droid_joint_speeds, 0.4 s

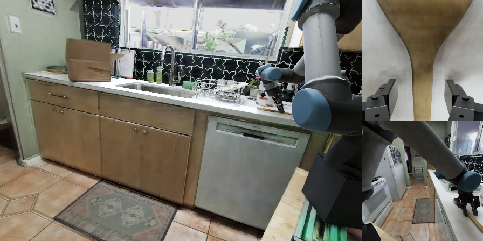R joints -181 -53 96 -129 -124 -84, 631 -10 26, -6 -56 -83, 100 -9 0, 45. Camera -536 486 263, 94 11 -33, 15 -98 10

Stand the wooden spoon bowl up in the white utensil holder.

[0.04, 0.02, -0.02, 0.02, 0.05, 0.05, 0.47]
